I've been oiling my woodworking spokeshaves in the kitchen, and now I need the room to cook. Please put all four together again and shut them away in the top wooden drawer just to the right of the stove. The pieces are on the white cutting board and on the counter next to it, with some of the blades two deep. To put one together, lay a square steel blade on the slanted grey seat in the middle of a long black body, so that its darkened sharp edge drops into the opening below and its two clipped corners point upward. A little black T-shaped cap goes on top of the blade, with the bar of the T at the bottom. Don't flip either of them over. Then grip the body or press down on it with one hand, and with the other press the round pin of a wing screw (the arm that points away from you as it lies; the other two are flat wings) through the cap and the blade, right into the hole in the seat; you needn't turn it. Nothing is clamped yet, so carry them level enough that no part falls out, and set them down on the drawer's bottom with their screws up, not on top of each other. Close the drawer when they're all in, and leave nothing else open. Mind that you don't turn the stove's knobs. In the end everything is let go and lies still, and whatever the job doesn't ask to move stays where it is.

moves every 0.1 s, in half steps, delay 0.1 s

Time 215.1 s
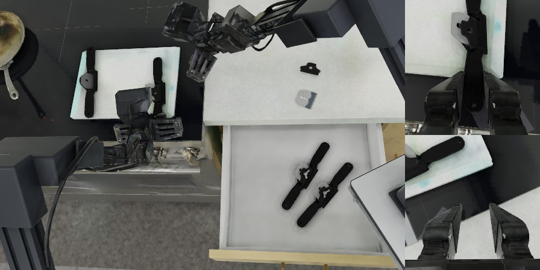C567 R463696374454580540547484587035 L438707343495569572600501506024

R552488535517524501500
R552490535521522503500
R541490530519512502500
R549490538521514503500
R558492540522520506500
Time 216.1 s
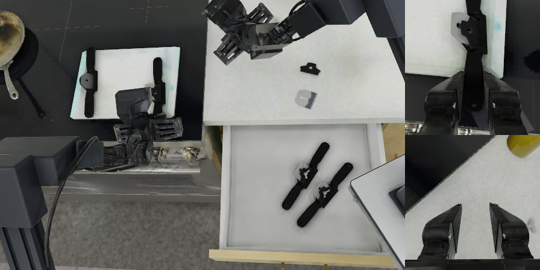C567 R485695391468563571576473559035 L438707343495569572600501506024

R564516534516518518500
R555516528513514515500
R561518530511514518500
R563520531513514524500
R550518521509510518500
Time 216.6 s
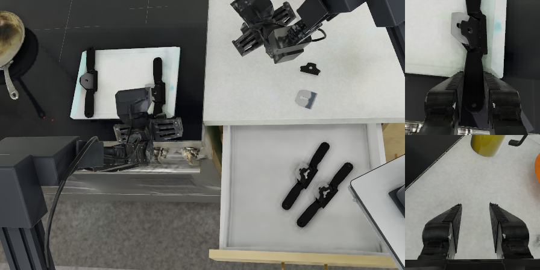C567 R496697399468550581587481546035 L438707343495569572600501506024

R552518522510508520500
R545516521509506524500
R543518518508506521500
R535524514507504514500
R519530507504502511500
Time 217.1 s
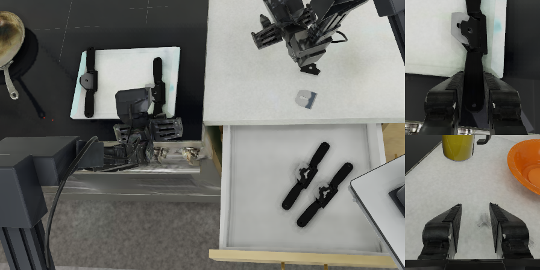C567 R506700405468540586592492539035 L438707343495569572600501506024

R508528506503500508500
R505524504504500506500
R506518505504500506500
R506516505504500506500
R506514505
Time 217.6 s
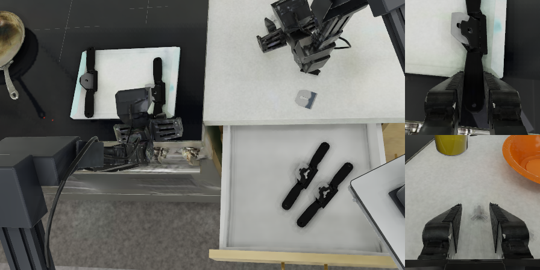C567 R508705406466537587592495538035 L438707343495569572600501506024

R506516505502500505500
R505516503
R505510503
R504506500
hold
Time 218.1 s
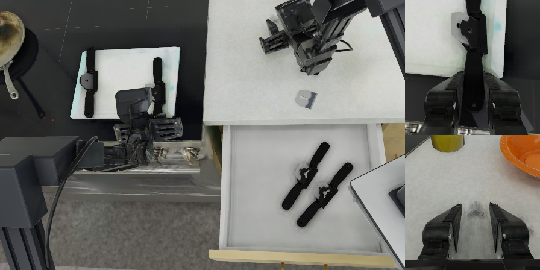C567 R509707406466536587593496538035 L438707343495569572600501506024

hold
hold
hold
hold
hold
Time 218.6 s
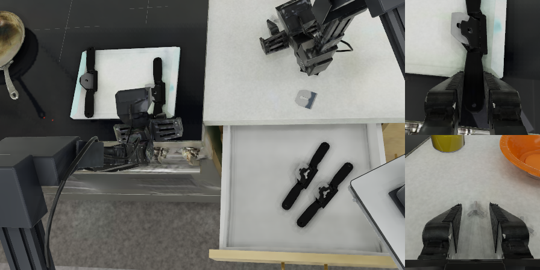C567 R509707406466536587592497538035 L438707343495569572600501506024

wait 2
R499504502
R499512502502502501500
R499516502
R500512500
R498512499
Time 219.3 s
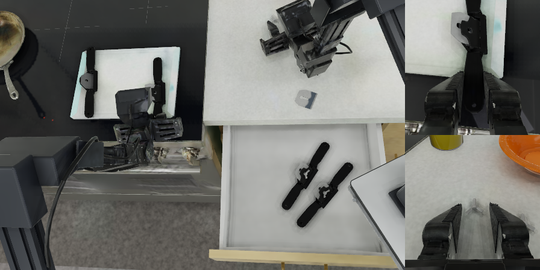C567 R509710407466535587593497537035 L438707343495569572600501506024

R498512499
R498510499
R497508497
R498508495
R498506495
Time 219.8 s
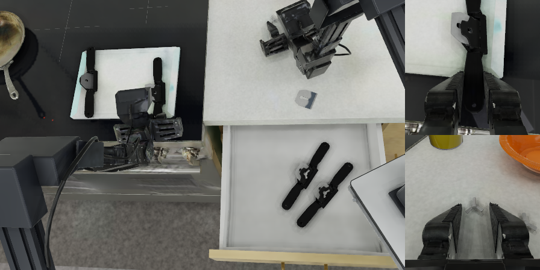C567 R509710407466533588593497537035 L438707343495569572600501506024

R498508495
R498508495
R498508495
R500506496
R498506495
R500506496
R500506496
R502506496
R502506496
R502506496
R501504498
R501504498
R502506496
R502506496
R502506496
R501504498
R502506496
R502506496
R502506496
R502506496498500499484
R502506496498500499484
R503506497498500499490
R507504499
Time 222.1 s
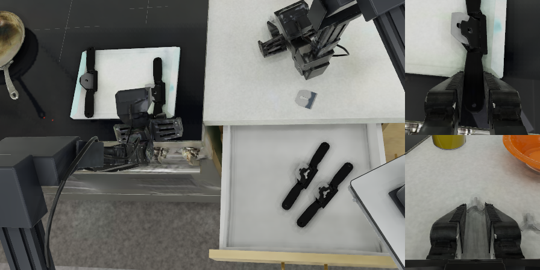C567 R508710407465533588593497538022 L438707343495569572600501506024

R507504499
R507504499
R507478499498502499506
R507454499
R505454503
R500458509
R494462513507500503500
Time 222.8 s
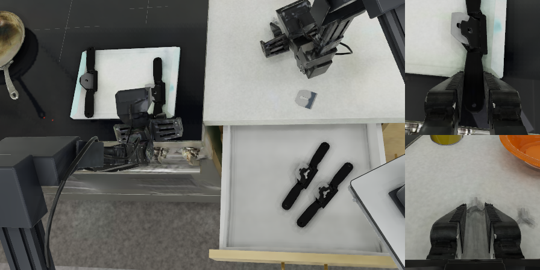C567 R510710405467538586593497537022 L438707343495569572600501506024

R491464514507498503500
R491462514507498503500
R493462515507500503500
R495472511505500503500
R496484505
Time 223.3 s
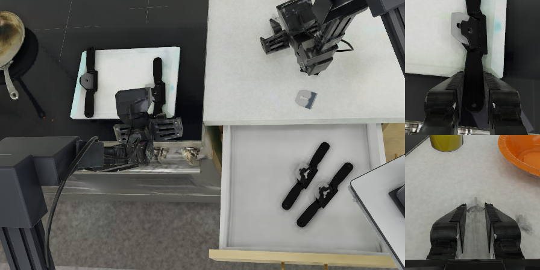C567 R509706406466536587593497537022 L438707343495569572600501506024

R497492503
R497496501
hold
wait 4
R474490484492492490500
R452482466482484481500
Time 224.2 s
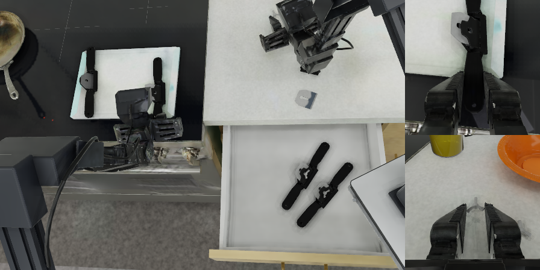C567 R509705406466537587593496537022 L438707343495569572600501506024

R431476455478478476500
R425478448474474475500
R451488464482482483500
R454486466483484483500
R448486460482480481500
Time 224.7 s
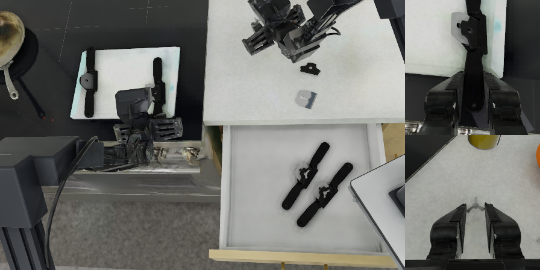C567 R497700398462554575585489552022 L438707343495569572600501506024

R456488466484484486500
R445486461484480486500
R439484461482476481500
R451484473489482486500
R440480472488478488500
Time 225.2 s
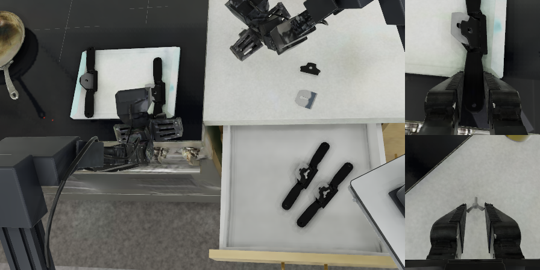C567 R487698389460568561574485566022 L438707343495569572600501506024

R434482467485474484500
R448482478490482489500
R438482471490478489500
R433480469486474487500
R424478460483468483500
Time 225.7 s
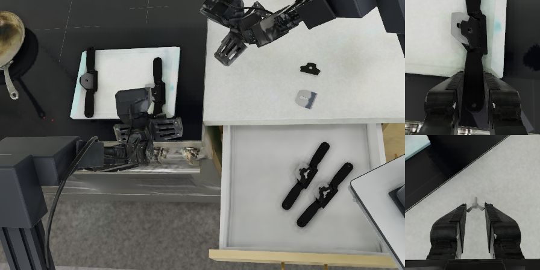C567 R477696382460579546561486578022 L438707343495569572600501506024

R417478455483464483500
R415480454481466484500
R419484456483466485500
R424492456483464483500
R426504450482464483500
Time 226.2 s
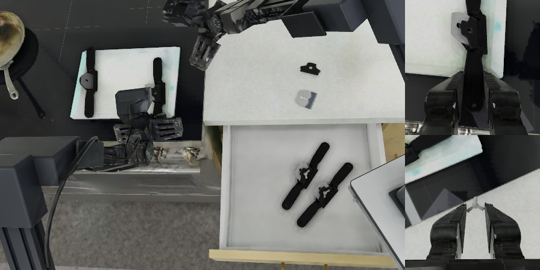C567 R462692372461589525536490593022 L438707343495569572600501506024

R426506450481464484500
R426506450481462484500
R426506450483462485500
R432504453485464489500
R446504464488474492500
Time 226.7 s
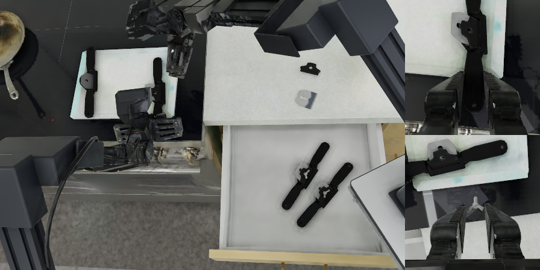C567 R449692363468595504509499600022 L438707343495569572600501506024

R457512473493484497500
R465520480495490497500
R467524480496490498500
R469520481496492498500
R473516483497492501500
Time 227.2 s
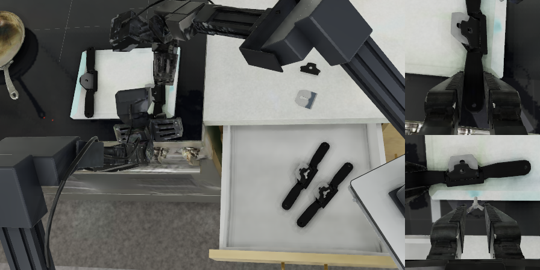C567 R443695359471596498501503600022 L438707343495569572600501506024

R476514485497494501500
R476512485497494501500
R475514486
R477514483498494499500
R480510486
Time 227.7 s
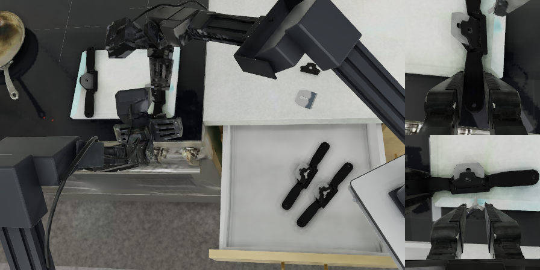C567 R441698357472596496498504600022 L438707343495569572600501506024

R484506488
R488504492
R490504493
R490504493
R490504493
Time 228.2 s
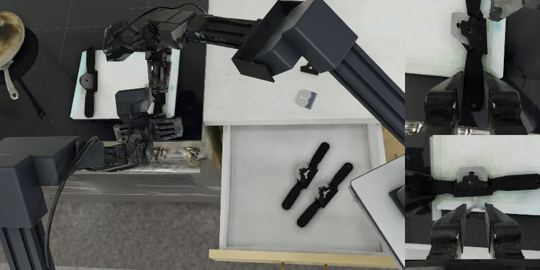C567 R440698356472596496497504600022 L438707343495569572600501506024

R491502496
R493500497
hold
hold
hold
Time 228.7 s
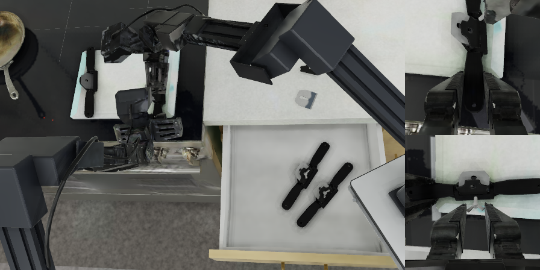C567 R439698356472596495496504600022 L438707343495569572600501506024

hold
R495508497
R493512497
R489514495
R489514495
R488512497
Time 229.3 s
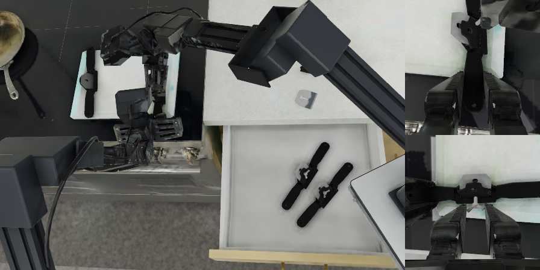C567 R437701355472596495496504600022 L438707343495569572600501506024

R490512498
R492512498
R494506499
hold
hold
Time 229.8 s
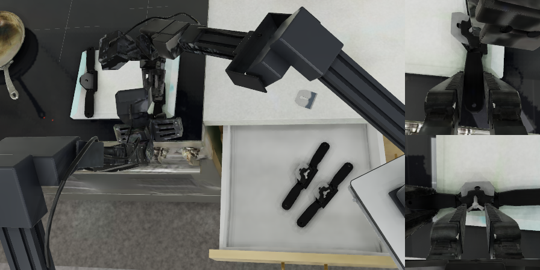C567 R435703354471596495496504600022 L438707343495569572600501506024

hold
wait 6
R500502500
R496504500
R495506502
R497506503
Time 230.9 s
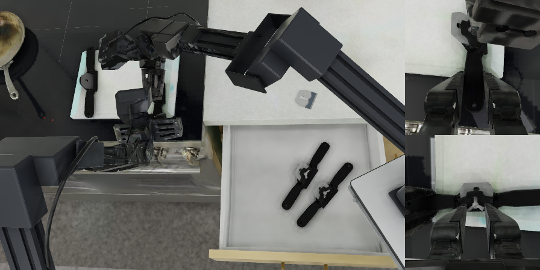C567 R435703355472596495496504600022 L438707343495569572600501506024

R497506501
R498508499
R497504501
hold
hold
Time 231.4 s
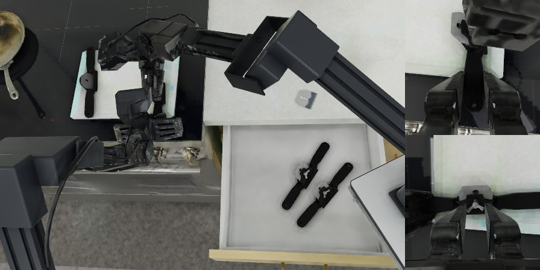C567 R434704355472596495496504600022 L438707343495569572600501506024

hold
hold
R498504499498500499490
R495508497
R495512497
R494512499500500500504
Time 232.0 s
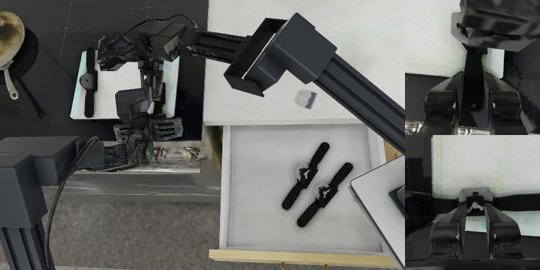C567 R434705355472596495496505600022 L438707343495569572600501506024

R496508500
R498508499500500500490
R500508500
R501508498500500500504
R501508498 L504500500
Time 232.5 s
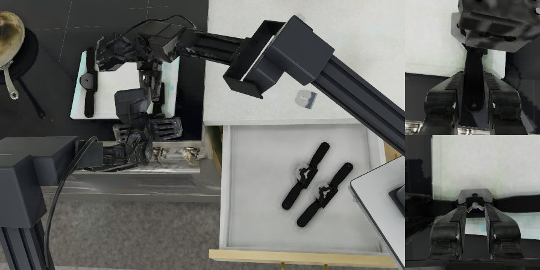C567 R433705355472596495496505600022 L437707343495569572600501507024

R501508498500500500490 L503502499
R501508498
R501508498500500500504
R501508498
R501508498500500500490 L504502500
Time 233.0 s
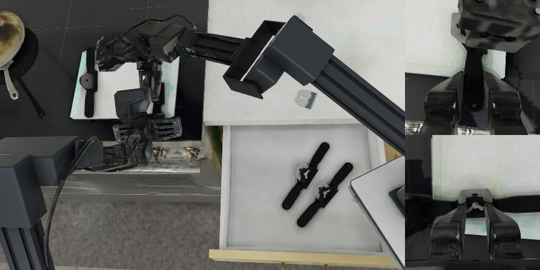C567 R433705355472596495496504600022 L437707343495569572600501507024

R501508498
R501508498500500500504
R501508498
R503502499500500500526
R504496500500500500526
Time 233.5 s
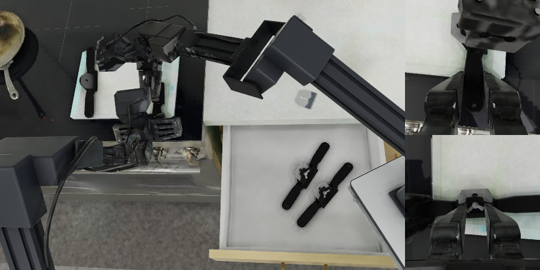C567 R433705355471596495496504600030 L437707343495569572600501506024

R504496500500500500517
R505494498 L496500500
R503492499 L496500500
R505494498 L496500500
R526474501499500497511 L496500500
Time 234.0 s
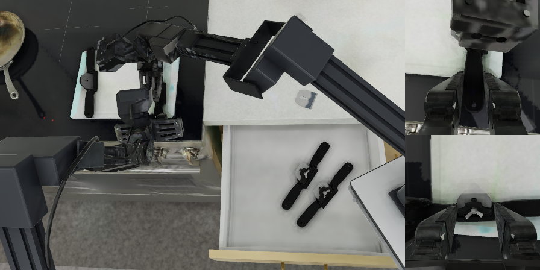C567 R433706355471596495497504600046 L438707342495569572600501506024

R549456503499502497511 L496500500
R557434511501502498506 L496500500
R569442517502506496500 L496500500
R584460515501510494500 L496500500
R588474510501512489500
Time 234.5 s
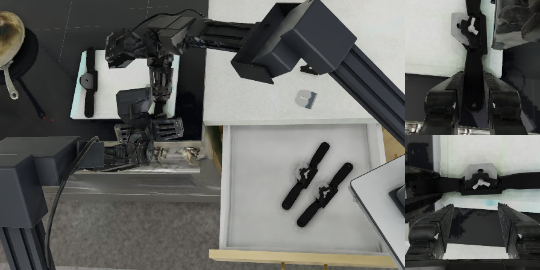C567 R445700353476597494499506600056 L438707342495569572600501506024

R590478506501512489500 L498500499500498500518
R591480505502512490500 L496500500500498500518
R592482505502514492500 L497500501500500500513
R592484505502514492500
R593488504502514492500
